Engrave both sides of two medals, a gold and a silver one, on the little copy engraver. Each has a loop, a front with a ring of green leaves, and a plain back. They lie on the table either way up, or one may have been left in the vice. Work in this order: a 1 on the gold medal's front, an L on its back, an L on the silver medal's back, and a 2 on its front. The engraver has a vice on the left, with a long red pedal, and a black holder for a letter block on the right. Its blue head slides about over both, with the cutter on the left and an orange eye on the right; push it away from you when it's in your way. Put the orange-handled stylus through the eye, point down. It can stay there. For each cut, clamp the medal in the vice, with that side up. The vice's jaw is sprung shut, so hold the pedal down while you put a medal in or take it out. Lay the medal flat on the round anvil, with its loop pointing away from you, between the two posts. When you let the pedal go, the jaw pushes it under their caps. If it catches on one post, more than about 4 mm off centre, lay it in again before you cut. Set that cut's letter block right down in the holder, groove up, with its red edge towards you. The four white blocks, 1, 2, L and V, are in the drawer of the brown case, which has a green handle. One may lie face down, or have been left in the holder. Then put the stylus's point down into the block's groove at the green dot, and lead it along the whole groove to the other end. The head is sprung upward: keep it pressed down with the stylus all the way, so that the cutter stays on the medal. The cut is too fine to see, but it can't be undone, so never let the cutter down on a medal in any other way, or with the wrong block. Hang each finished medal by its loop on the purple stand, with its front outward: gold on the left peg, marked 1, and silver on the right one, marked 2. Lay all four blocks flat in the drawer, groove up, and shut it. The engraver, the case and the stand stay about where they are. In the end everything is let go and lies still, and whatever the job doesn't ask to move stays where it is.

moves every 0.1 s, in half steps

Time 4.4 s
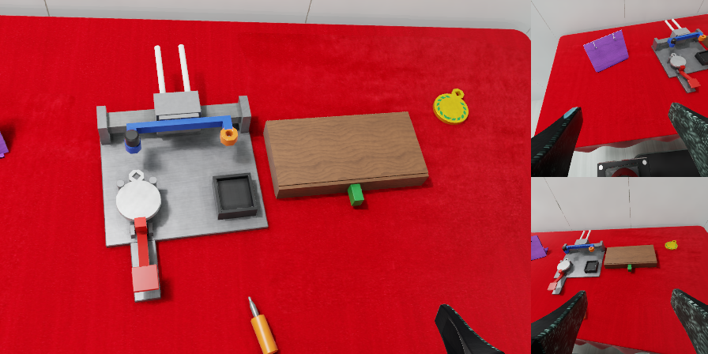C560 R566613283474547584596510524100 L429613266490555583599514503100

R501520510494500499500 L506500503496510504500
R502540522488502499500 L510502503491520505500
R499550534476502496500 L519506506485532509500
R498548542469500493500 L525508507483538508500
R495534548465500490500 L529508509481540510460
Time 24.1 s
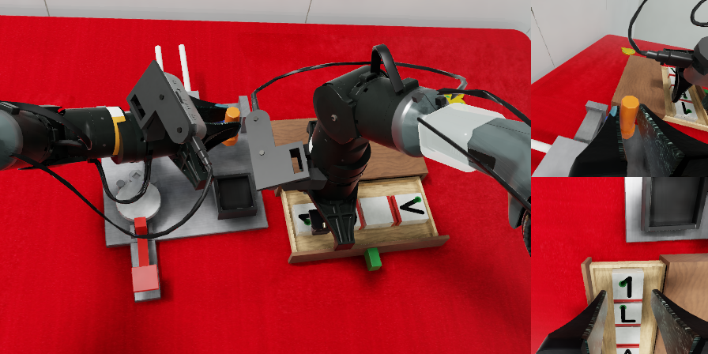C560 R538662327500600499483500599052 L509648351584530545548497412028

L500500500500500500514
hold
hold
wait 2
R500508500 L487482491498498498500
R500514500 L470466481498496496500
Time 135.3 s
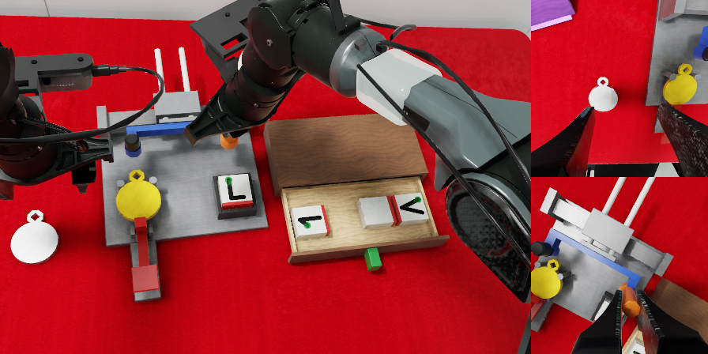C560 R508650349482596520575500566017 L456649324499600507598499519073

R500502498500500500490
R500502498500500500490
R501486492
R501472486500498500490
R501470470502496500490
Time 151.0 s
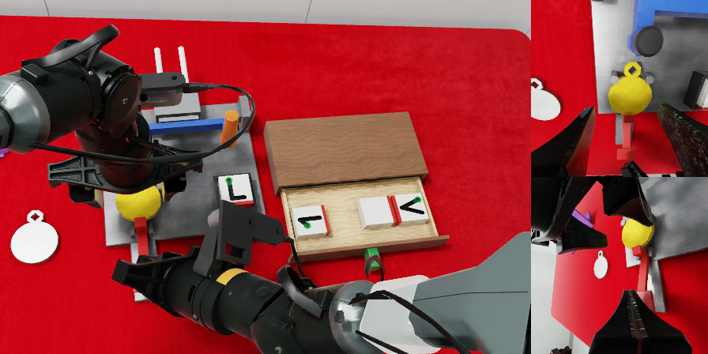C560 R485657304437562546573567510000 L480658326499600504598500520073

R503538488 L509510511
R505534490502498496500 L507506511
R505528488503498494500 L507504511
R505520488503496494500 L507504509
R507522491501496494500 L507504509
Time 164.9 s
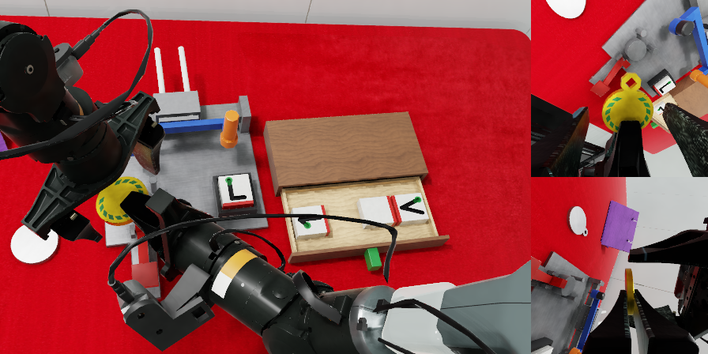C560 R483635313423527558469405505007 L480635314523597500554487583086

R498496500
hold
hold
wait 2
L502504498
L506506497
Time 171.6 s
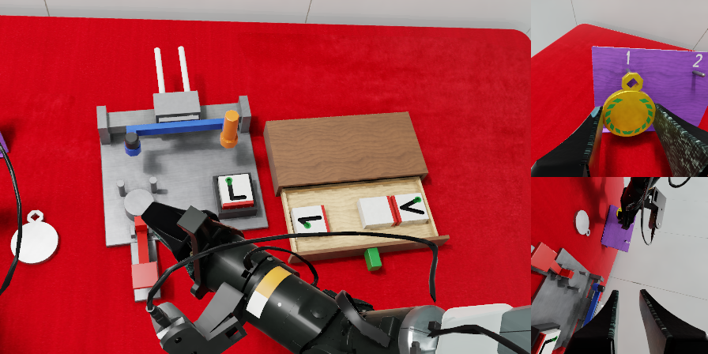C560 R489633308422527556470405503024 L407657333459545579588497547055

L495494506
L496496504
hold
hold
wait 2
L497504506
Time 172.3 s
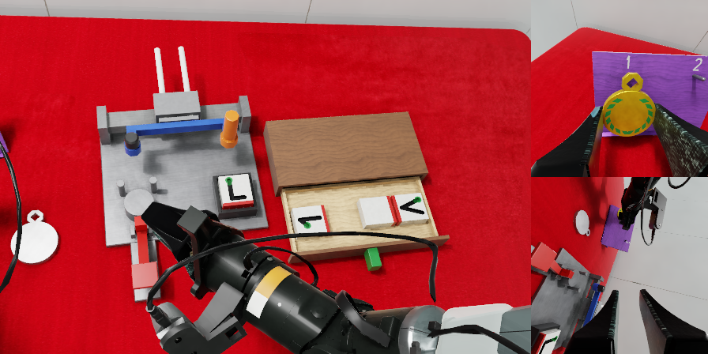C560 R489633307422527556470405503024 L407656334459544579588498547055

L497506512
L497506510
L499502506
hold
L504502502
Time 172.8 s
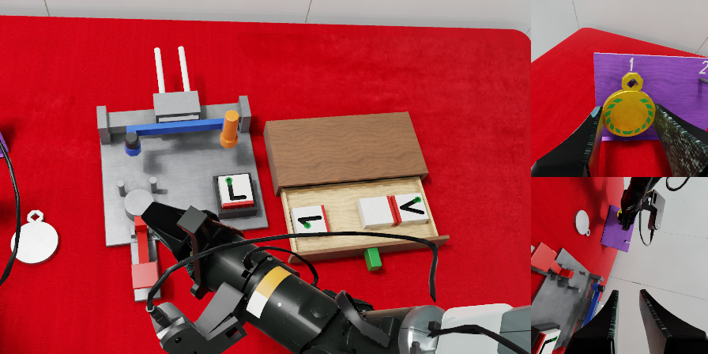C560 R489633307422527556470405503024 L406657335458544579588498548055

L504502502
L506502503
L504500500
L501504506
L499506510500498500490
L497506510
L497506510
L495508510
L495508508
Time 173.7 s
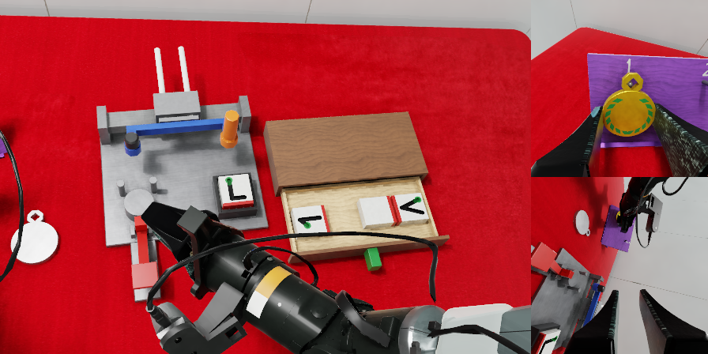C560 R489633307422527556470405503025 L405658338458544579588498548055

L496504504
hold
hold
hold
L498500500500498500520
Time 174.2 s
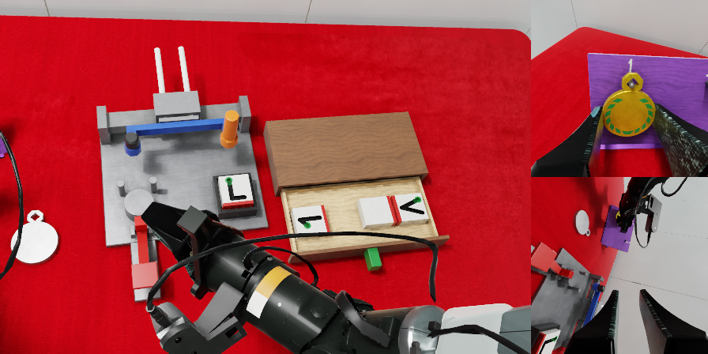C560 R489633307422527556470405503025 L405659338457544579587498548058

L498500500500498500520
L500502498500500500513
hold
hold
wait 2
L514496481496504498500
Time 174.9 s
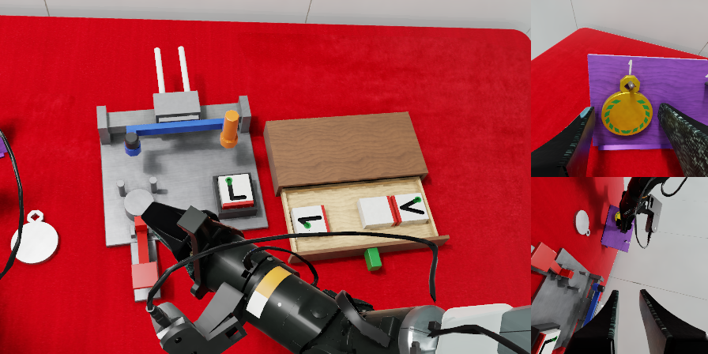C560 R489633307422527556470405503025 L405659338457544579587498548073

L530488463494508495500
L545480450491512487500
L556478445488514479500
L564486448481514468500
L571496451476516463500
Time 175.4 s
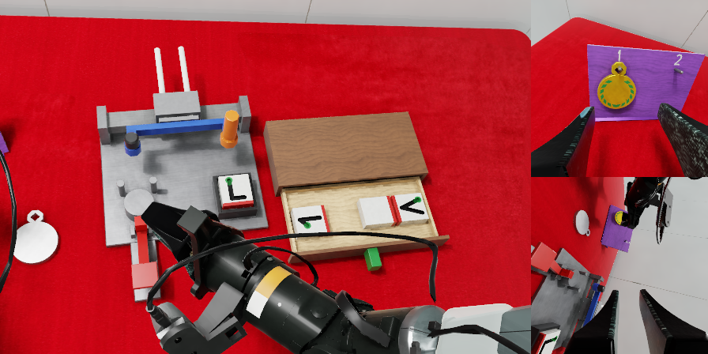C560 R489633307422527556470405503025 L412653329467552579589490544073

L578500460471518465500
L582502466469522467500
L584504466465522472500
L582504468462522476500
L580508468460524480500
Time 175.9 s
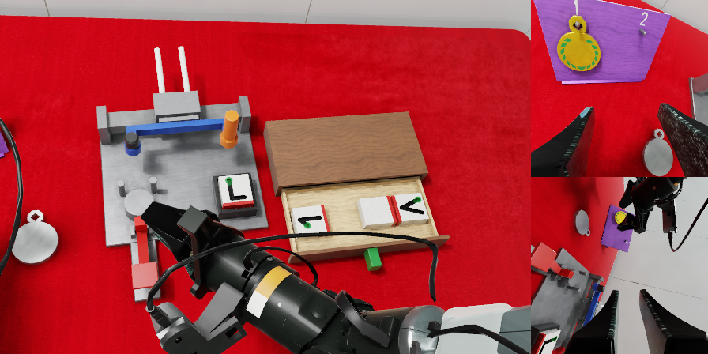C560 R489633307422527556470405503025 L427653323489573568591480536073

L576510468457524484500
L570514467455524489500
L566520465452524495500
L560520466452522499500
L556522465451522503500
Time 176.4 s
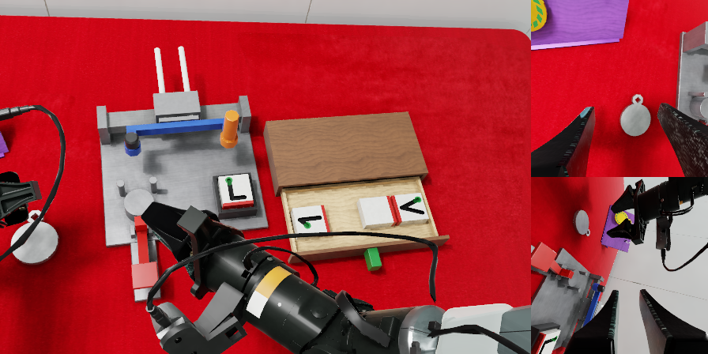C560 R489633307422527556470405503025 L440656319503590544595484527073

L550524467451520505500
L545522468453520507500
L529516475465514507500
L520518478469512509500
L516520482473510509500
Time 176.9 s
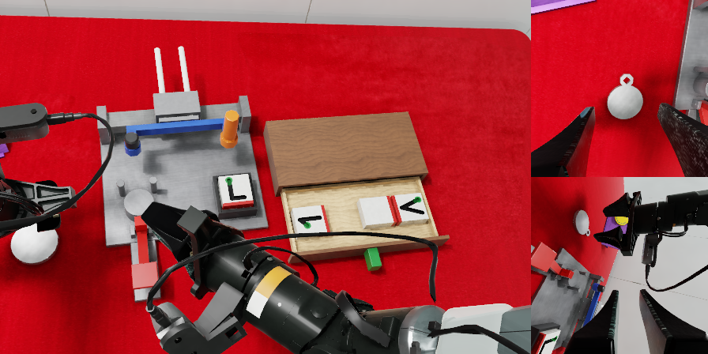C560 R489633307422527556470405503025 L448660316503598521598493520073

L516520484473508509500
L510514485479506508500
L505514486485504505500
L501514488487504505500
L501516490490502503500
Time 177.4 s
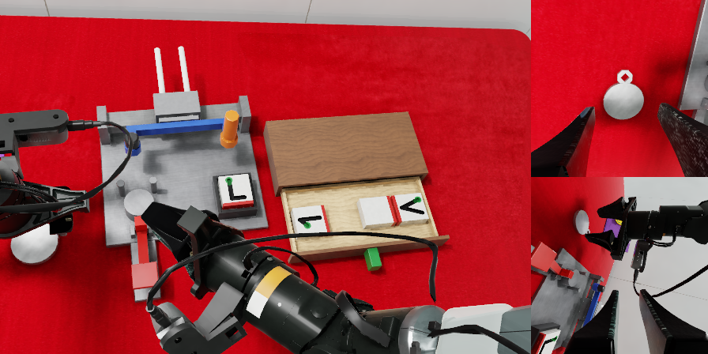C560 R489633307422527556470405503025 L450663316501599511598497518073

L501516490490502503500
L501514490490502503500
L501508492494504503500
L501502492494504503500
L501500490496502502500
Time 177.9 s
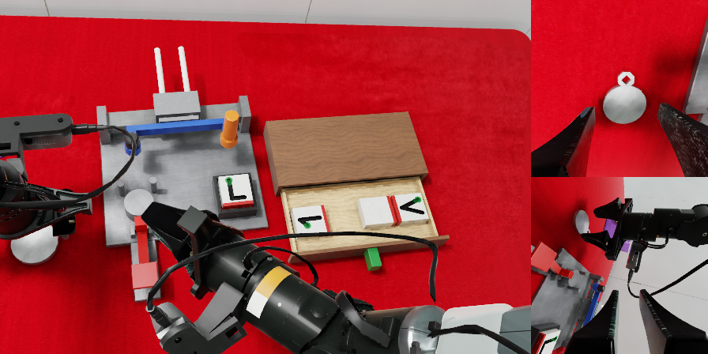C560 R489633307422527556470405503025 L450666316500600509598498518073

L501500490
L499500490496502502500
L499500490496502502500
L499500490
L501500492
L501500494
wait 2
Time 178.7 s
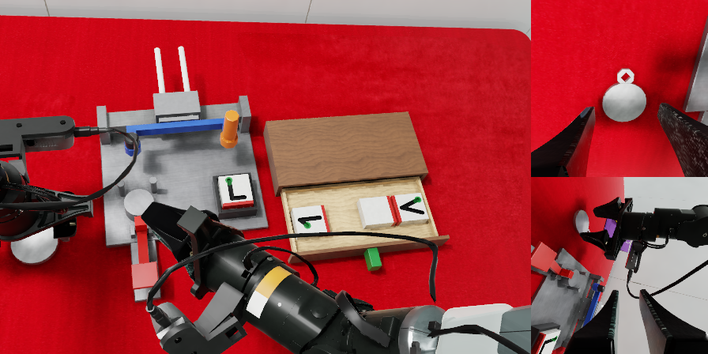C560 R489633307422527556470405503025 L450666315500600507599499517073

hold
R501508494488504501500 L498512500
R501516486476508502500 L498528500502500500500
R498532482464512502500 L500534500
R492546483456518502500 L502534504
R485548486452518501475 L501520506
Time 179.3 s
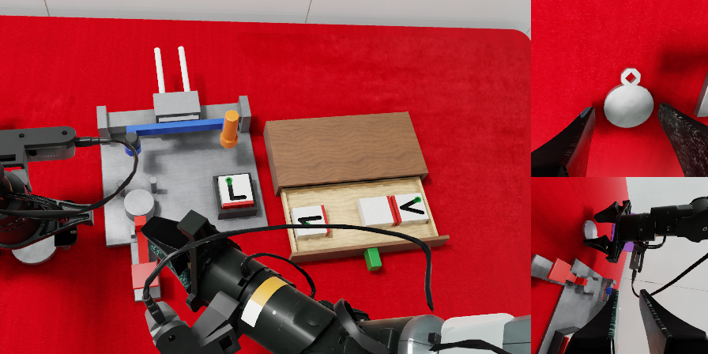C560 R489636304424535556473406521017 L450670314499600506598500517073

R481554488452520501475 L501510506
R481558488452518501490 L502506504
R479558488452518501500 L502504504
R482558494452520501500 L502504504
R484556498452520501500 L502504504
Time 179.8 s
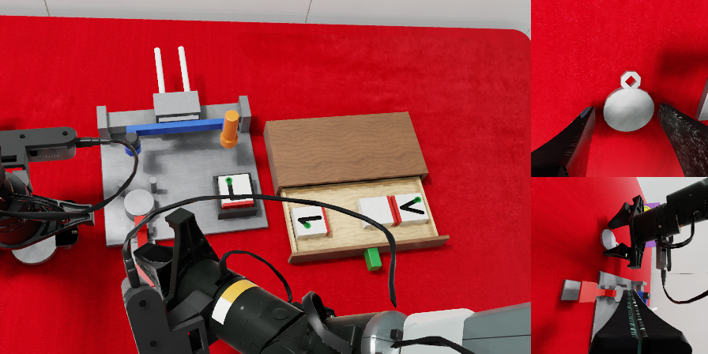C560 R486646302431550552480417552000 L450671315499600507598500517073

R486560499454518499500 L502504502500500500468
R486562497456516498500 L500502500500500500468
R490566497468512495500 L500500500500500500482
R492570495481508490500 L500500500500500500487
R497570492491502487500 L504476504500500500487
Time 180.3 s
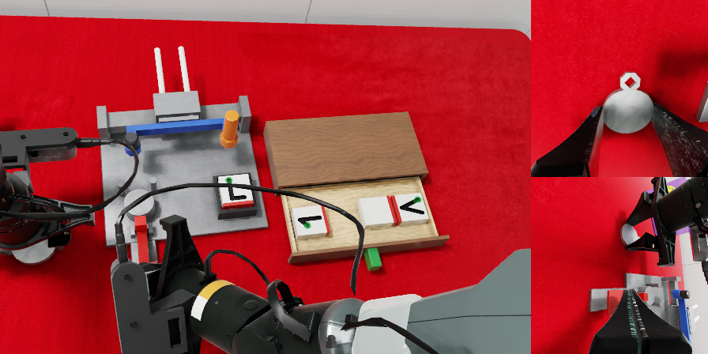C560 R484658301437562546484431571000 L450671315499600507598500517055

R497566490497498486500 L509452507502500498487
R497546492501498490500 L525430513
R495532493503498494500 L538418518
R496524496 L537430516
R496518498 L547442517498498502490
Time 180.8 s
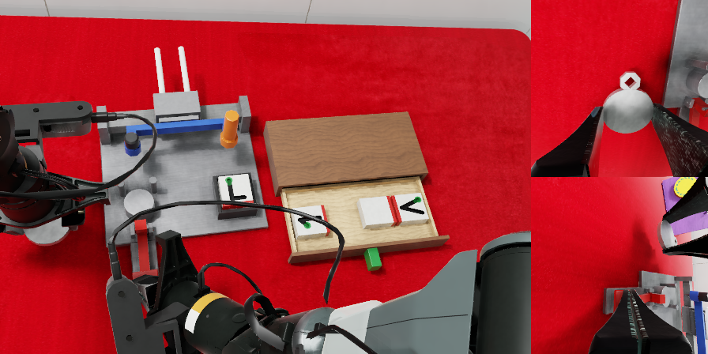C560 R484664300439564547481431570000 L456660318500600508599498516055

R498514498 L556452518
R498512498 L556458520
R498512498 L560466522
R498512498 L564470525496496502490
R498510498 L566472525
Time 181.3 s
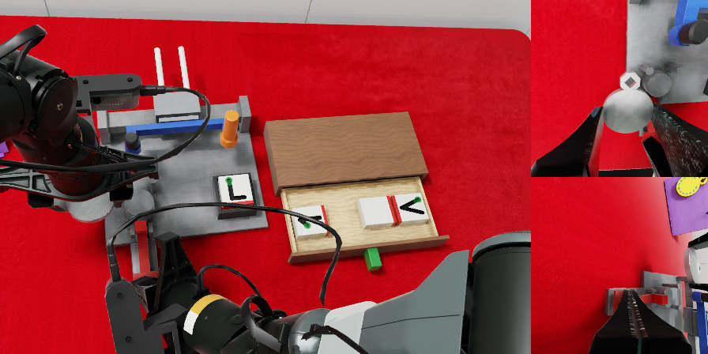C560 R484666300440565547480431570000 L470653323500600508599499517055

R500506498 L558486522
L549500517
L537508514
L529506513
L517500510
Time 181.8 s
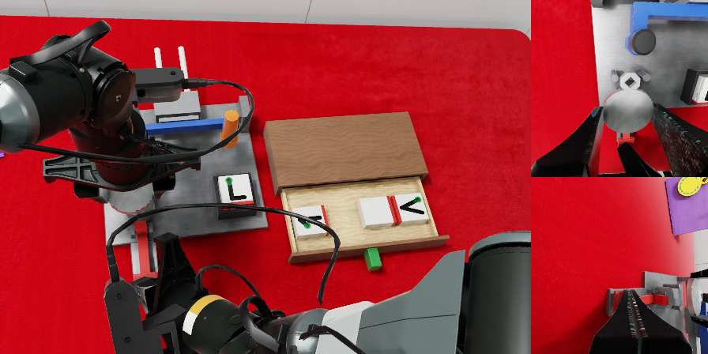C560 R484666300440565546480431570000 L480655327500600507598499517055

L507502507
L504506504
L502510504
L504510504502498500490
L503510506
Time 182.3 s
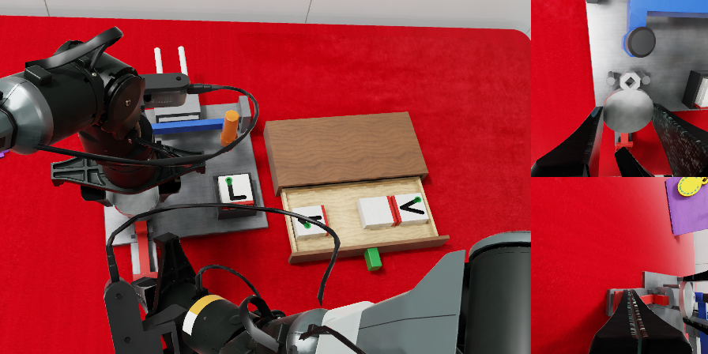C560 R484666300440565546480431570000 L480658327499600506598500518055

L503510506
L503510506
L502504504
hold
L500496504
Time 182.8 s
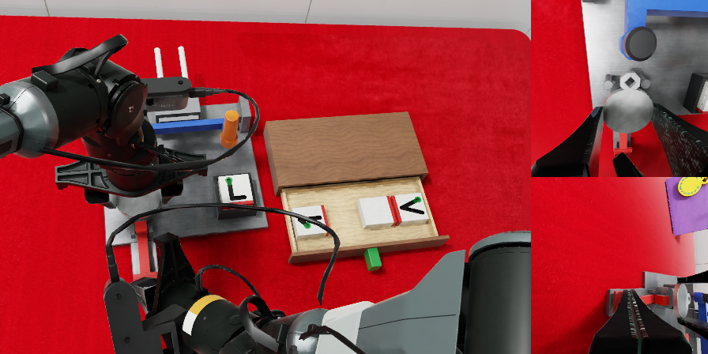C560 R484666300440565546480432570000 L481660327500600506598499518055

L500496504
L500496504
L500496502
L500496502
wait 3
L500504500500500502490
L498510498
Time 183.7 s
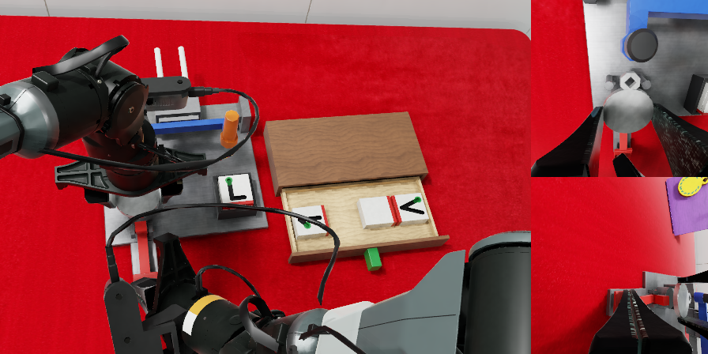C560 R484666300440565546480432570000 L481660327499600507598500518055

L498508498
L498514498496498502490
L496518496494498503490
L498518498
L500514500498500502490
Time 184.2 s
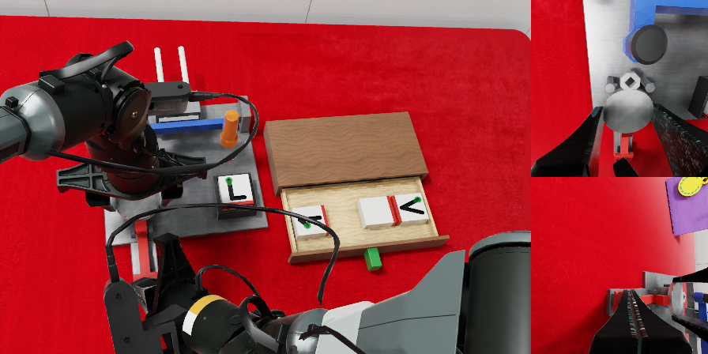C560 R484666300440565546480432570000 L481662327498600506598501519055

L502510502
L502508504
L502508504
L502506502
L502502504
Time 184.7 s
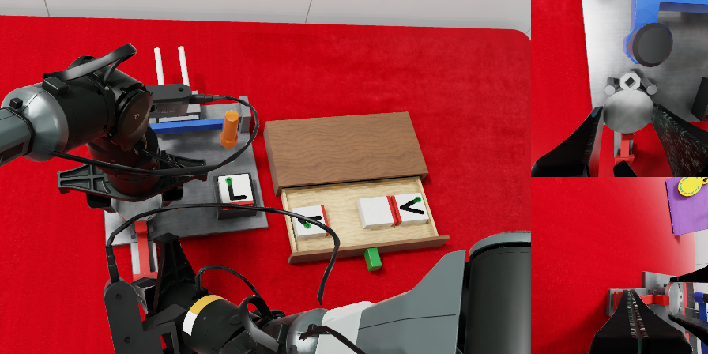C560 R484666300440565546480432570000 L481663327497600505598502519055

L502502504
hold
hold
hold
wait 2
L500500500500500498520
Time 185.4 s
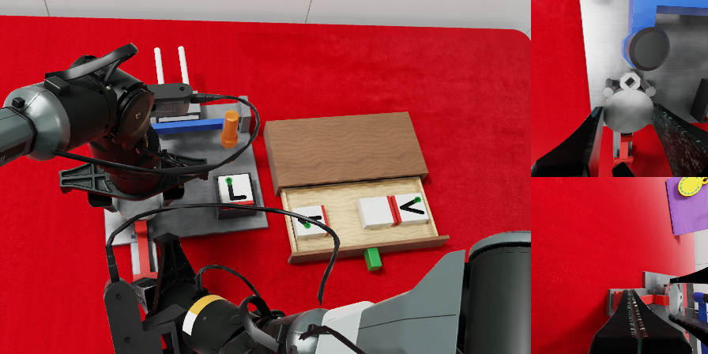C560 R484666300440565546480432570000 L481663328498600505598501519058

L500500500500500498520
L500500500500500498513
hold
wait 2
L498500496
R506490505498502500500 L492474499
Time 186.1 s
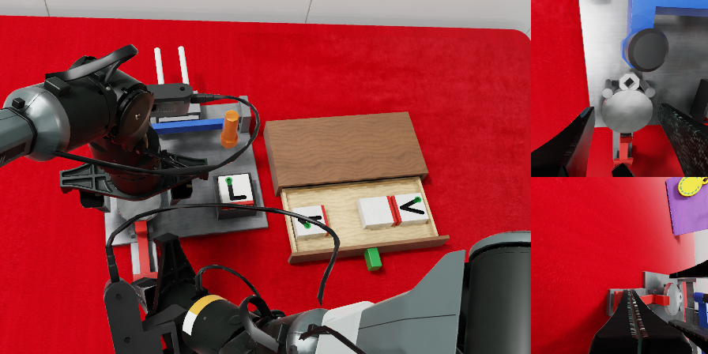C560 R484666300440565546479432570000 L481663328498600506598501518073

R513480507496504502500 L487446505502500498500
R511464507495504506500 L460442496
R511452513495506512500 L437448486498500498500
R509458513495506510500 L438466482
R509458515491508511500 L430480479
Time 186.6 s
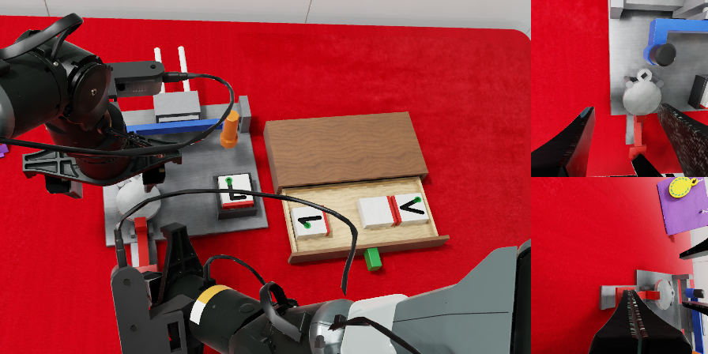C560 R485661300439566544483434573000 L473654327500600508598499518073

R502452518488508515500 L424484480498500500500
R500442524486512519500 L413484483500502500500
R496452520492508515500 L441488492
R501452528486514515500 L454482493500500500500
R508446539478518518500 L459476488498496500500
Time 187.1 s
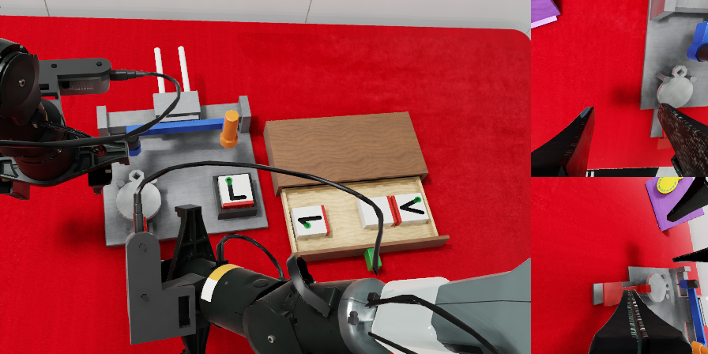C560 R487655303438567541492443581000 L459651325499600508598499517073

R515442550470524519540 L469482489
R521442554468528517540 L481490488
R523446555469530513529 L493498489
R524448557469530513509 L497500490
R526450559469532511500 L497498492
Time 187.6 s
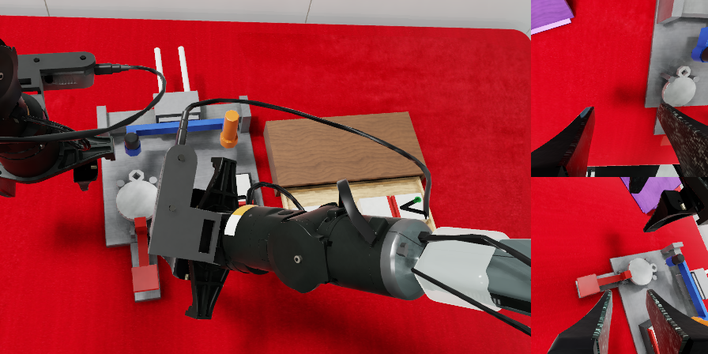C560 R492648312441572535512464593041 L457649324499600508598499518073

R528450561469534509500 L497498492
R532458564470534503500 L497498494
R535466566470534499500 L496498496
R535468566472536497500
R537470566472536495500
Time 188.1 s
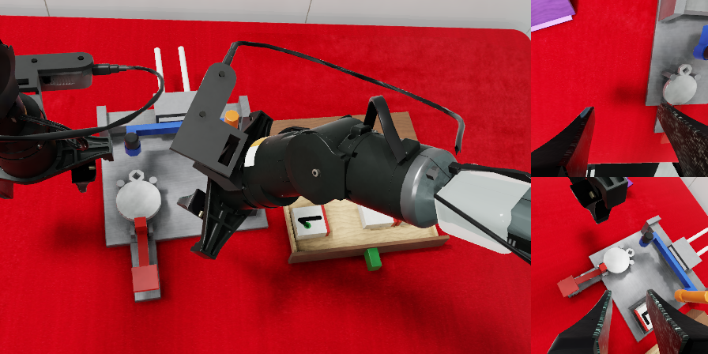C560 R499642324450581530535487593041 L456649324499600507598499519073

R537472566475538491500
R539472566475538491500
R539474566477538490500
R539476566477538488500
R537480566480540484500
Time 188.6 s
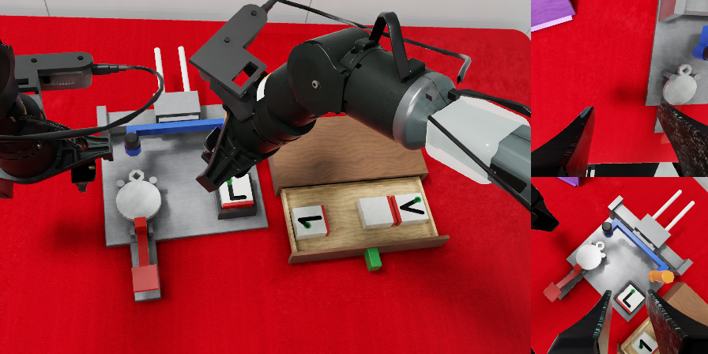C560 R506639336464590524557501582041 L456649324499600507598499519073

R534484564484538484500
R525488547491528489500
R518498540493524489500
R510506537493522489500
R507506535493520491500
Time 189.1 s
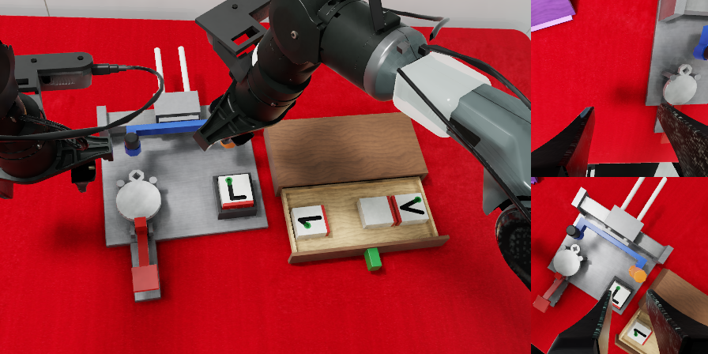C560 R509640343478596519571502571041 L456649324499600507598499519073

R505506529499514494500
R501504526502508498500
R500502524506506501500
R498502524506504503500
R497500526508506503500
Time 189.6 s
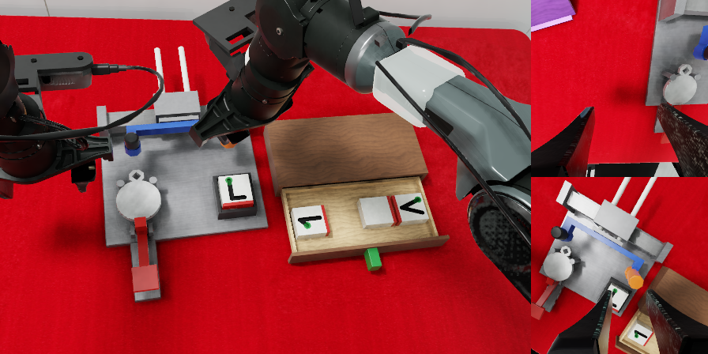C560 R510644345482597517574502567041 L456649324499600507598499519073

R495500528510504503500
R495494528510504505500
R495490526510502505500
R496486522510502505500
R496484522510502505500
R496484522510502505500
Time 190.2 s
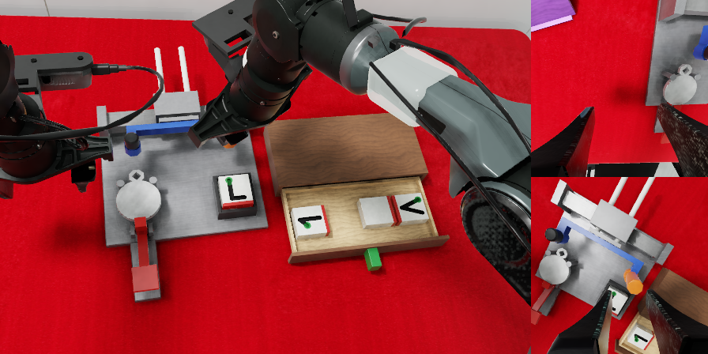C560 R509645346483597517574501567041 L456649324499600507598499519073

R496484522508502505500
R498486518508502503500
R499492512
R499496506
hold
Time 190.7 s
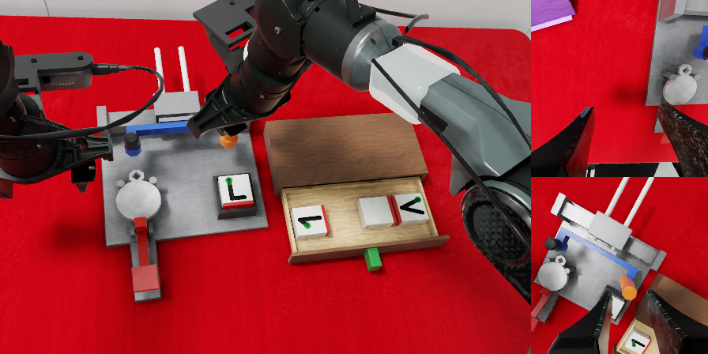C560 R509644348482596521575500566041 L456649324499600507598499519073

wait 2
R500512496498500500500
R501526494
R498532500
R496538502
R496534504
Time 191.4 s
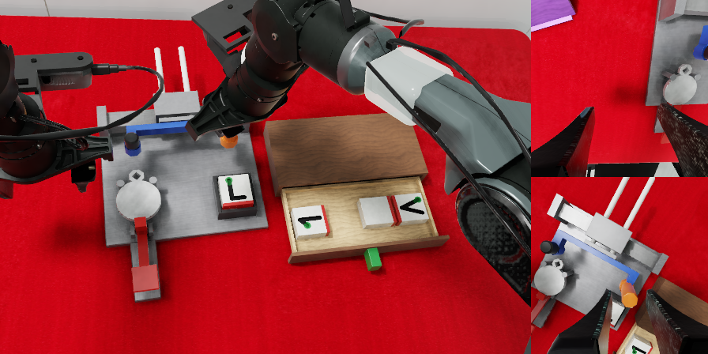C560 R508647349481596522575500566041 L456649324499600507598499519073

R496530502
R498520500
R498512498
R498508498
R500508498
R500508498
R500508498
R500506498
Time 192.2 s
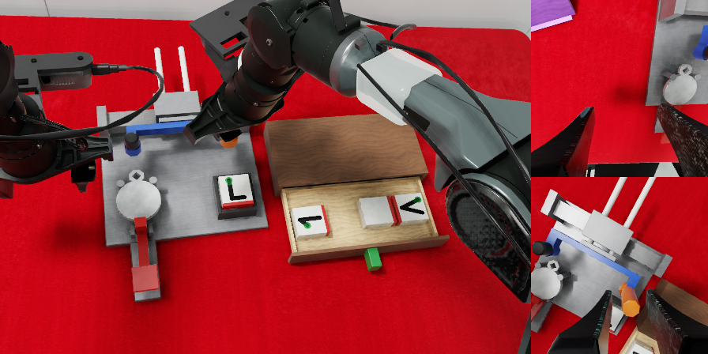C560 R508650350482596521575500566041 L456649324499600507598499519073

R500506498
R500504498500500500465
R500502498500500500465
R500502498500500500481
R500502496500500500490
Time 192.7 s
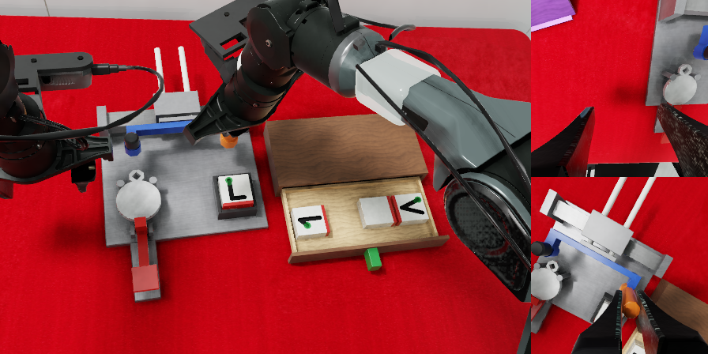C560 R508650350482596521575500566017 L456649324499600507598499519073

R500502496500500500490
R500500498500500500490
R499484490500498500490
R496470481
R495468465500494500490
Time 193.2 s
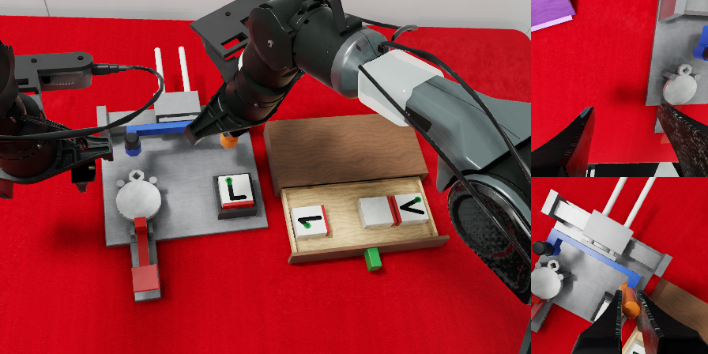C560 R508649349481596522575500566017 L456649324499600507598499519073

R497474451502492500490
R498484458500492500490
R498492464500494500490
R497496470502494500490
R497498472
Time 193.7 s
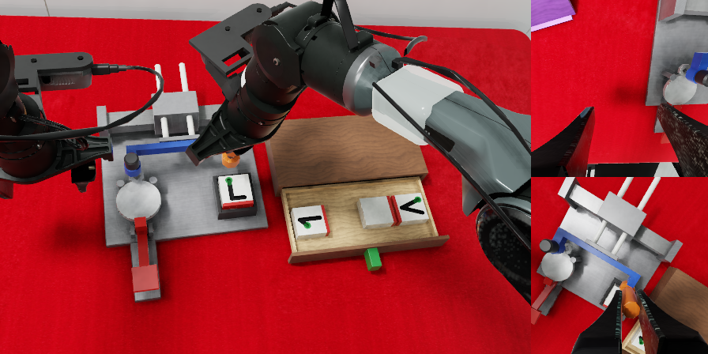C560 R509647341481596520573500569017 L456649324499600507598499519073

R497496474502494502490
R496496478
R496494483
R497498488
R499504490500498500490
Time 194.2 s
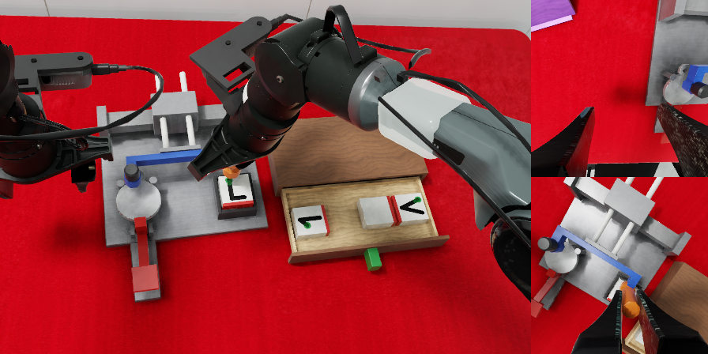C560 R509648338481596520572500570017 L456649324499600507598499519073

R499506492
R497502494
R496500496
R496496496
R494496497
R494496497
R494496497
R496496498
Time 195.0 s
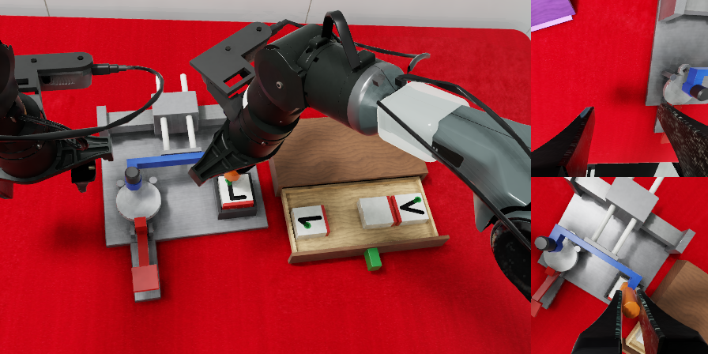C560 R509649337481596519571500570017 L456649324499600507598499519073

R498496498
R498496500
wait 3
R500506502
R502516504498502498490
R501518506
R501518506498502500490
R504524502498500498490
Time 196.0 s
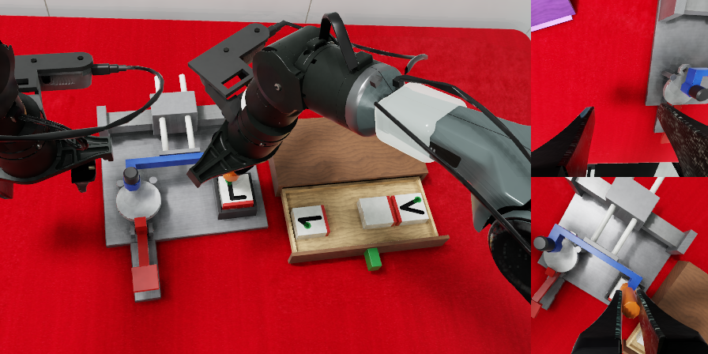C560 R509650337480596520571500570017 L456649324499600507598499519073

R506528499496500498490
R511536493492500495490
R513540489491500493490
R515540487491500491490
R515538487491500491490
